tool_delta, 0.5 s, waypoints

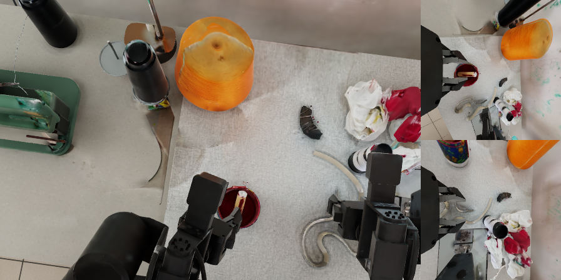R 260 878 55, 2 93 36, 100 1 -8, 45. L 22 837 38, 35 83 44, 91 -18 -38, 37. Camera 970, 0 98 20, 100 0 0

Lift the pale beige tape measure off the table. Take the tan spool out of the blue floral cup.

R500500508499494500495 L499516507499497499491
